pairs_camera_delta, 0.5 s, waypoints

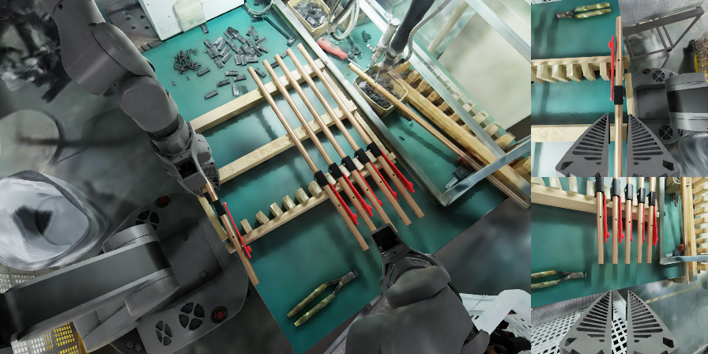R 283 180 655, 32 11 94, 82 -54 -21, 26. L -140 26 782, 17 49 85, -88 46 -9, 33. Camera 850, 0 -29 -96

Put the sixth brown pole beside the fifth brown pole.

R: position x=+0 y=+0 z=+0 rotation rx=+0.0 ry=-0.1 rz=+0.0 grip=+1 | L: position x=+6 y=+15 z=+25 rotation rx=+0.1 ry=-0.1 rz=+0.3 grip=+1
